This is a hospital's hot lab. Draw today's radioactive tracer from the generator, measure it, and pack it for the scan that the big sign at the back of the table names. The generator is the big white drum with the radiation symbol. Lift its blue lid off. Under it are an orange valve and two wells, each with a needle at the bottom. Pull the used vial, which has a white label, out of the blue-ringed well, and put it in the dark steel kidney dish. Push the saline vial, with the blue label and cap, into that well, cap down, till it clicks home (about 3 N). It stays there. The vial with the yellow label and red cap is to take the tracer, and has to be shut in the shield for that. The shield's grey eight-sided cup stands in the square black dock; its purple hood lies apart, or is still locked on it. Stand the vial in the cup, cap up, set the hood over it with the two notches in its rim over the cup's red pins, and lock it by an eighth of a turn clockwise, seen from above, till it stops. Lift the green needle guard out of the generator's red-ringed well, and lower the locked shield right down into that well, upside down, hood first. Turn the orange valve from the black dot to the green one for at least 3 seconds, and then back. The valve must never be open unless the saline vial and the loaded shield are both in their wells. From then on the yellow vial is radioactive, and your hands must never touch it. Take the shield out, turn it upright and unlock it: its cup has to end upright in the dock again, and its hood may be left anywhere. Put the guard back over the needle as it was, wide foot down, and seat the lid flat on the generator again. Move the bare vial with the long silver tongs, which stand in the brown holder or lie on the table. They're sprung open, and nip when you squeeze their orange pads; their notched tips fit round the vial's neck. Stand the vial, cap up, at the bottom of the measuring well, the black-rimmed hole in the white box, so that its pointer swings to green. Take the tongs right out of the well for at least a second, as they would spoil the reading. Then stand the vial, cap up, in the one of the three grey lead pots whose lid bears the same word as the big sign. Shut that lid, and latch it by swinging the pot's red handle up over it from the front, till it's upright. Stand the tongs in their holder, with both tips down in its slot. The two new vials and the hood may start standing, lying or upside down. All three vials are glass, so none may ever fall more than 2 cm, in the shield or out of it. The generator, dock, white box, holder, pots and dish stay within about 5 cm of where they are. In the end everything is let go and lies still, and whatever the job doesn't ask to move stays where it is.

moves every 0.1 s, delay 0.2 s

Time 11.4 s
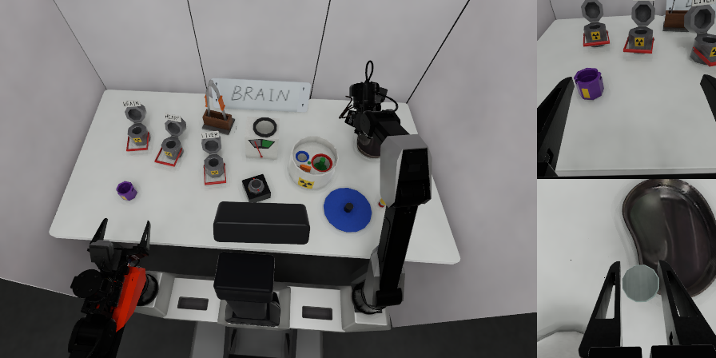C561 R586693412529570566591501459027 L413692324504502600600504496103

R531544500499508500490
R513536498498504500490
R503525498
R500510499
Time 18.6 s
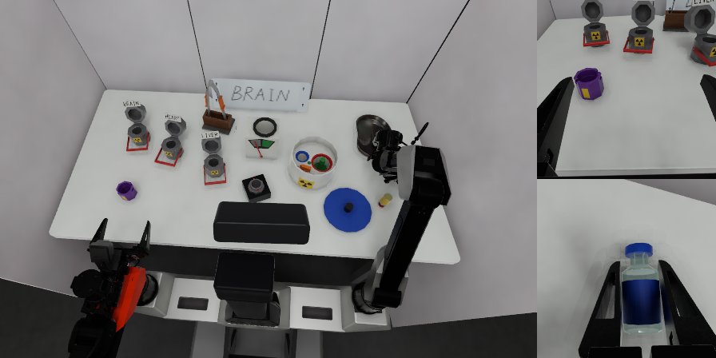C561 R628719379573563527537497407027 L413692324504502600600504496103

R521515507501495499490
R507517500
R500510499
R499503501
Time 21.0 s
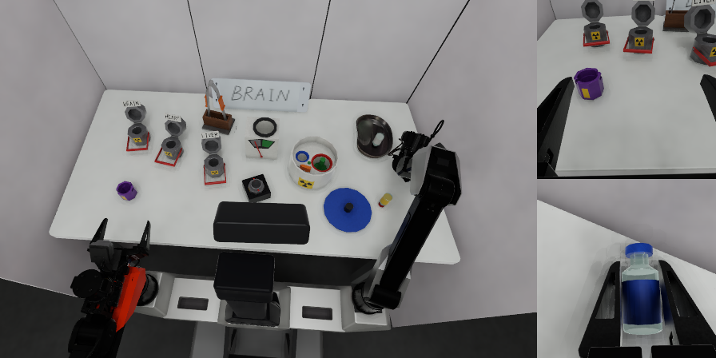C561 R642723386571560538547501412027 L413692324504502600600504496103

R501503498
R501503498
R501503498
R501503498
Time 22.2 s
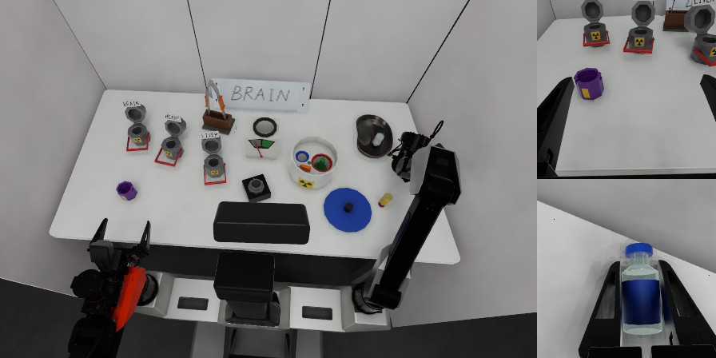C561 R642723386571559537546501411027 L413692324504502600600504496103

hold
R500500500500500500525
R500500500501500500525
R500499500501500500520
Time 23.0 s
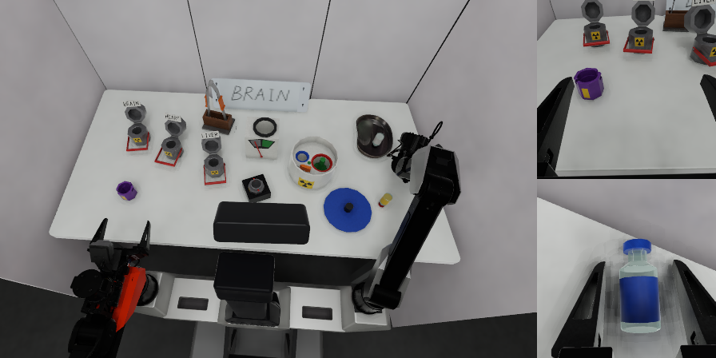C561 R642724385571560537546500411050 L413692324504502600600504496103

R489486494
R479473489
R466472484504499493500
R460479481508498487500
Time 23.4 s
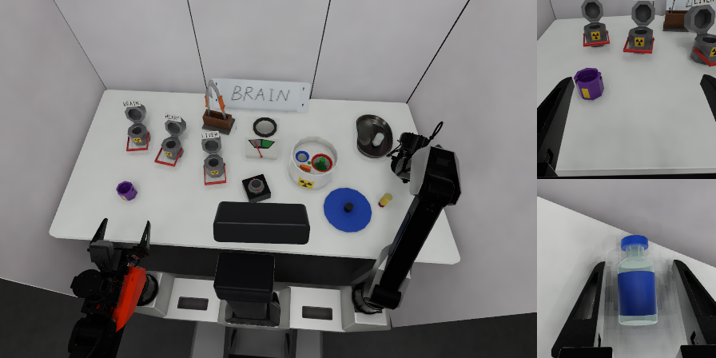C561 R640722383571561536545500411050 L413692324504502600600504496103

R470494486505497492500
R487501493
R500498499
R501498500
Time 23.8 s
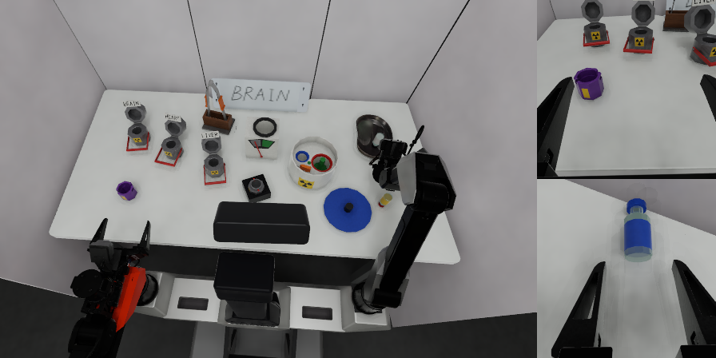C561 R627716378576550541547500412050 L413692324504502600600504496103

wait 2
R511509505
R522519510
R523524509
R518523507
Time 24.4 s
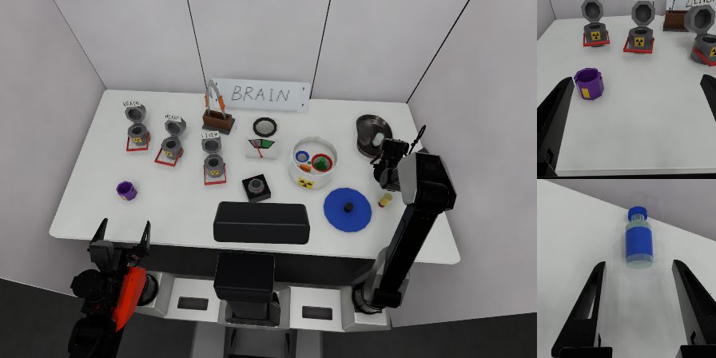C561 R630716380577548542547502412050 L413692324504502600600504496103

R509514505
R504507503
R500502502
R500500502
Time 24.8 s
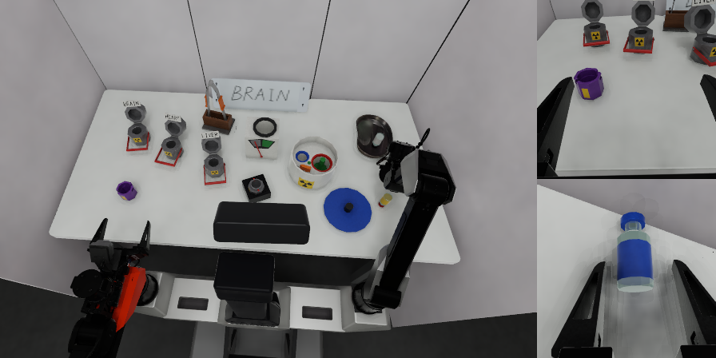C561 R636723381577549541546501411050 L413692324504502600600504496103

hold
hold
hold
hold
hold
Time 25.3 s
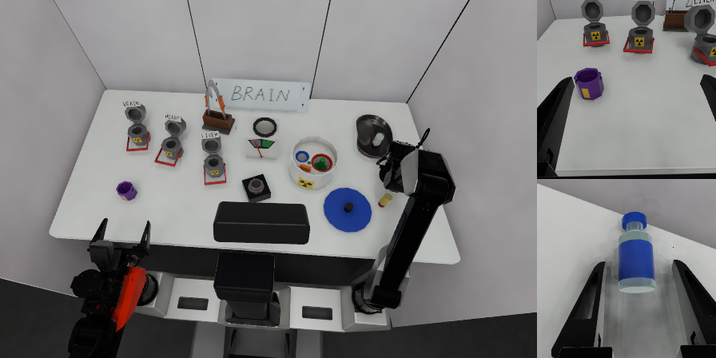C561 R636723382577549541547501412050 L413692324504502600600504496103

hold
R500501500499501500460
R500501500499501500460
R499500500500500500463
R499500500500500500474
R500500500500500500474
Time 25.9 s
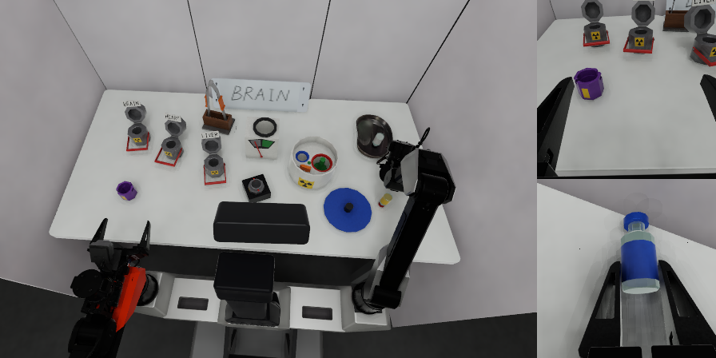C561 R636723382577550541547500412027 L413692324504502600600504496103

R500500500500500500474
R500487500
R500473500
R499450502500499499490
R499429507
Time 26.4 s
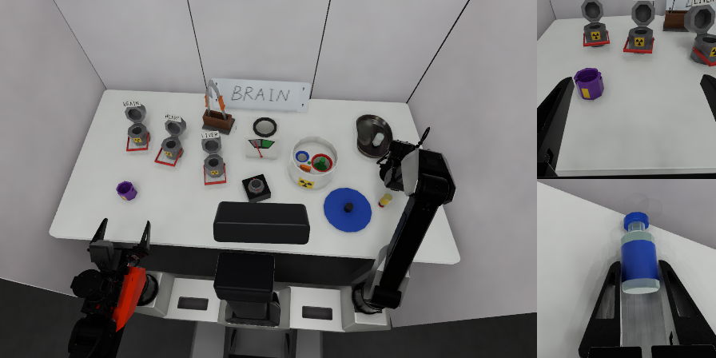C561 R636722381576551539547498412027 L413692324504502600600504496103

R488432515493488494490
R475443521483476491490
R465464524479471490490
R464478524478470489490
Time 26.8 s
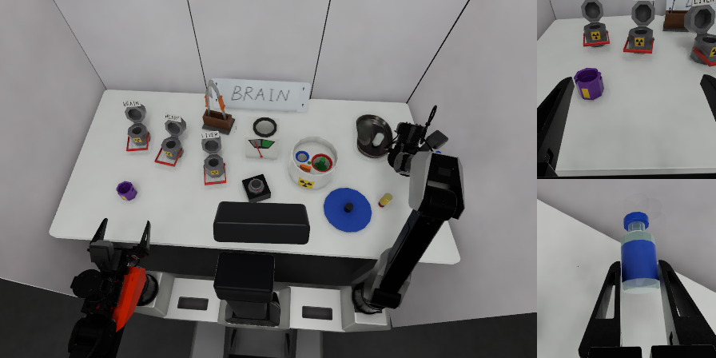C561 R633702384574552542556485418027 L413692324504502600600504496103

R463485523478469488490
R462486522479469488490
R461486519480469487490
R460486518480469486490
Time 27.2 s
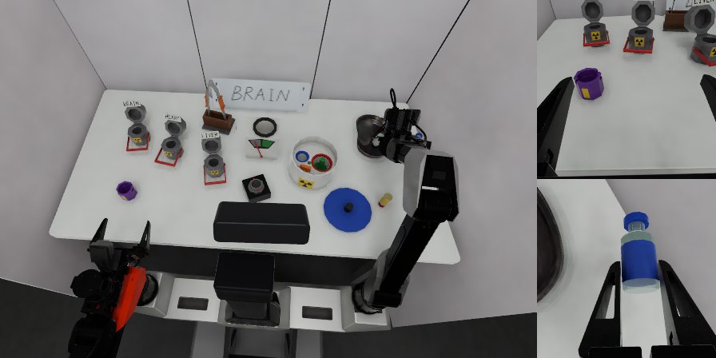C561 R620694393563558552578452460027 L413692324504502600600504496103

R459486516481469485490
R458485515482468485490
R457486512483468484490
R457486511484468484490
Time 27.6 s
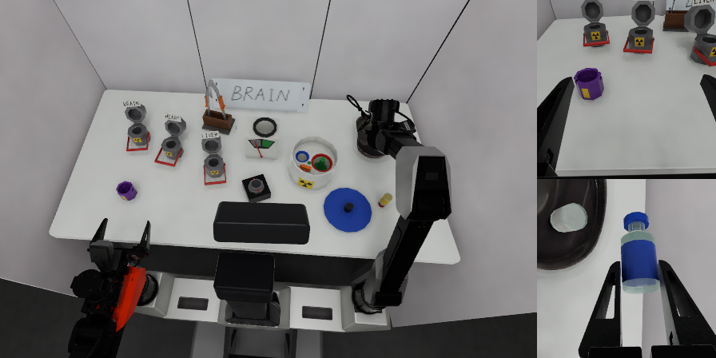C561 R605689399550563559571431513027 L413692324504502600600504496103

R455487508484467484490
R455486506485467483490
R455487503487467483490
R454487502488467483490
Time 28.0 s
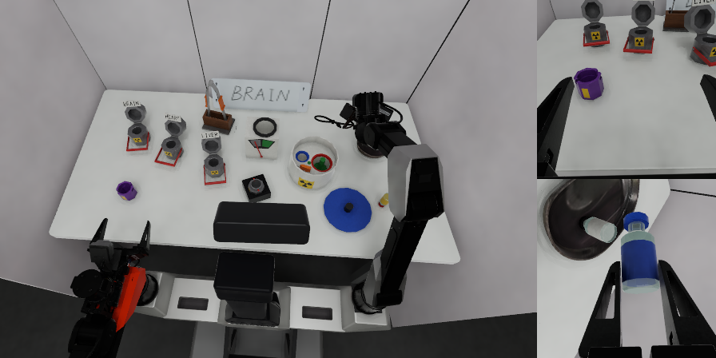C561 R589684403538568562536427558027 L413692324504502600600504496103

R454487498488466483490
R454486497489466483490
R455487494491466482490
R455487492492466482490
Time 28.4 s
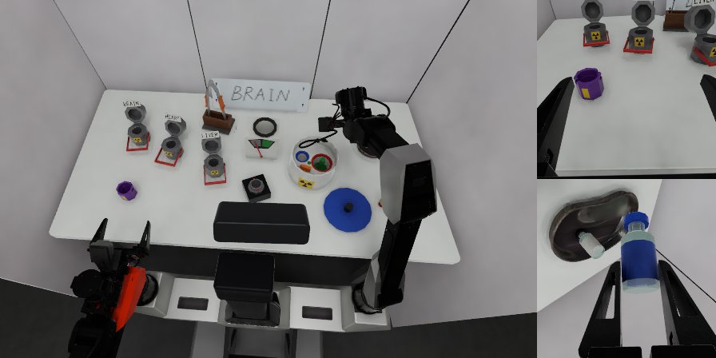C561 R571680403526573563483439577027 L413692324504502600600504496103

R456488488492465482490
R456487486493465483490
R458488483494465483490
R458488482495465483490
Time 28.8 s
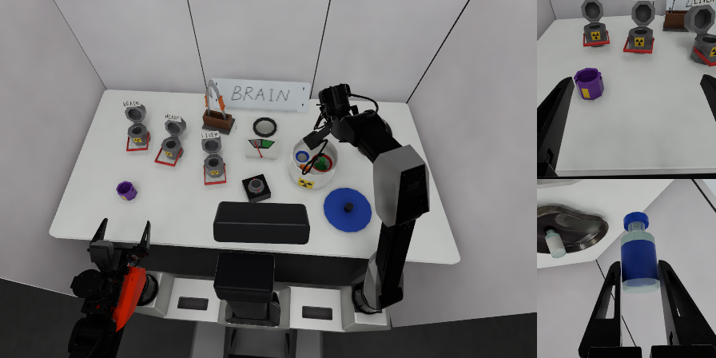C561 R554676399515576563433461563027 L413692324504502600600504496103

R461498480494465482490
R462508479493465482490
R476536485489479488490
R489556493488492493490
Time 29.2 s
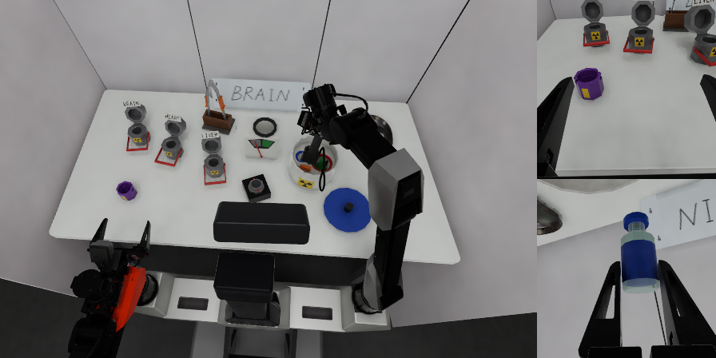C561 R539674392504580560403488522027 L413692324504502600600504496103

R498553497491498495490
R501539498494500497490
R501517499
R500504500
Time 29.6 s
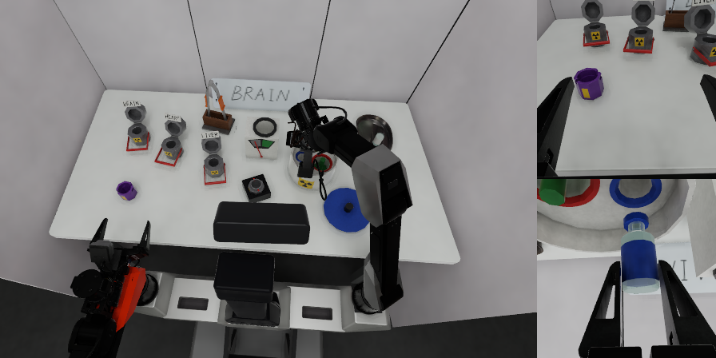C561 R534691389505587550400500510027 L413692324504502600600504496103

hold
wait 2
R500502500
R500505500
R501507499
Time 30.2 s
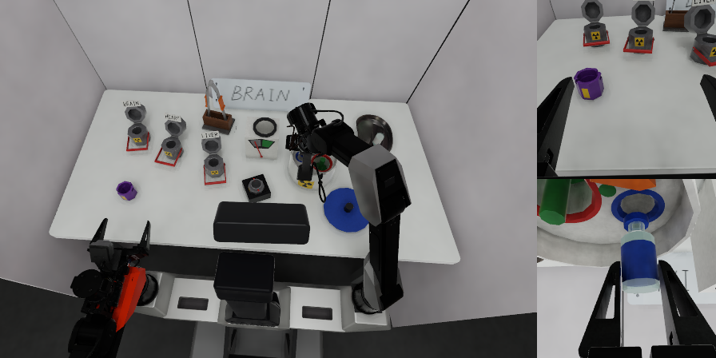C561 R534694389506587549400501510027 L413692324504502600600504496103

R501507499
R501507498500500501490
R500507499
R501507499
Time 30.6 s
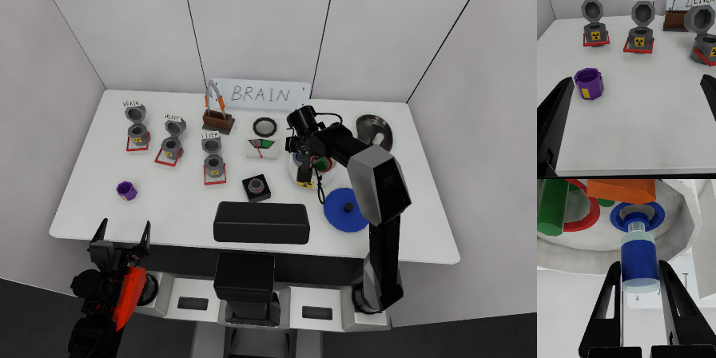C561 R534697389505587549400501510027 L413692324504502600600504496103

R501507499
R501507498
R500506499
R500506500
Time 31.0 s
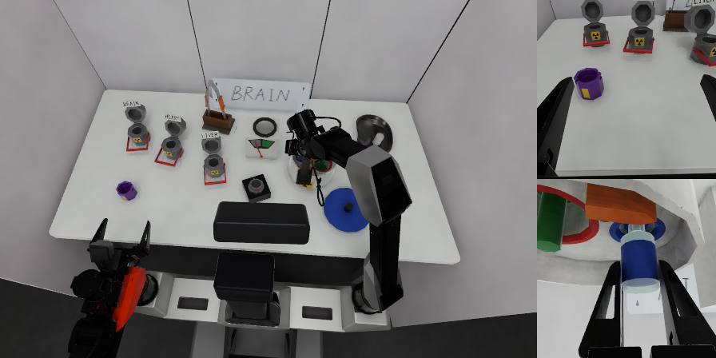C561 R534700389505587549400500510027 L413692324504502600600504496103

R500507500
R500508499
R501508499
R501509499
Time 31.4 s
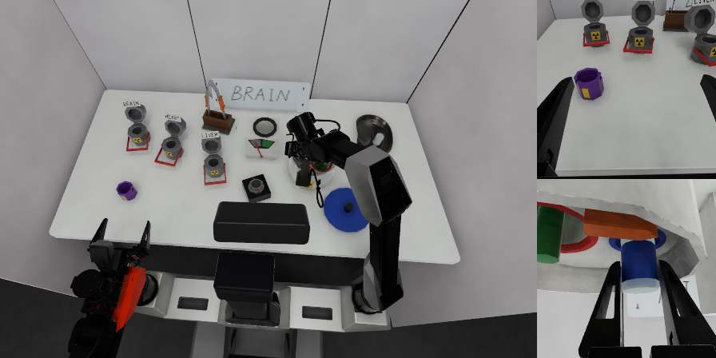C561 R534702389505587550400500510027 L413692324504502600600504496103

R500509500
R500509500
R500508500
R501510499
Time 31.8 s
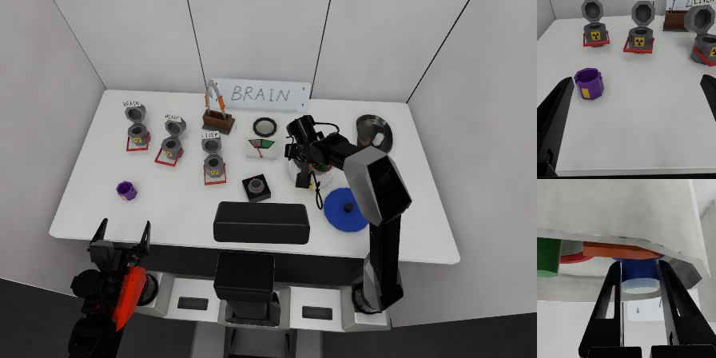C561 R534704389504587550400499510027 L413692324504502600600504496103

R500511499
R500510500
R500507500
R500504499
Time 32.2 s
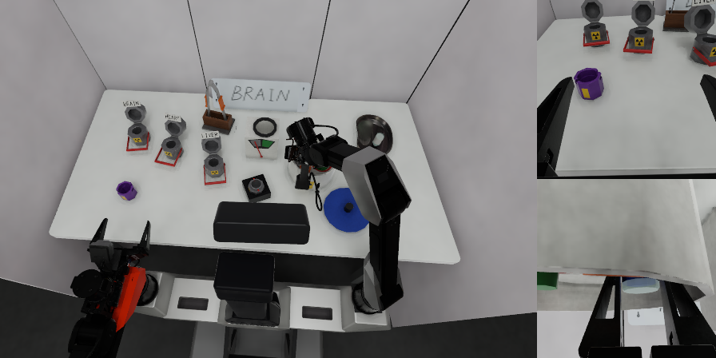C561 R534707389504587550400499510027 L413692324504502600600504496103

R500504499
R500504499
R500504499
R500504499
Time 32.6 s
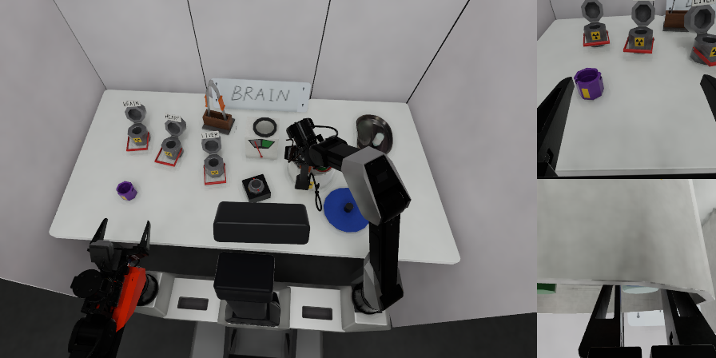C561 R534707389504586550400499510027 L413692324504502600600504496103

R501504499
R500503499
R500503500500500500519
R501503499500500500519
R500503499499500500515
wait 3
